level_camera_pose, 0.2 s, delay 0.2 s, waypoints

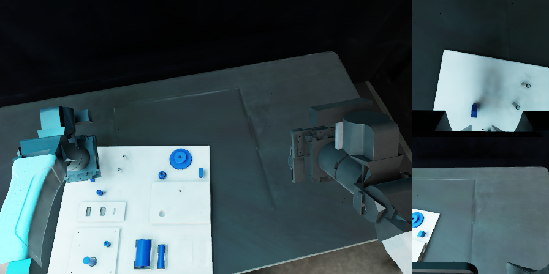R 215 576 242, -16 69 71, 98 1 21, 73. L -278 735 259, -5 94 34, 98 -1 18, 27. Camera 794, 1 89 45, 100 -1 0
R554644311484569571598501521073 L431684315495594534598499518027

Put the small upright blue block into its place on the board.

L429685315494594533598500519027
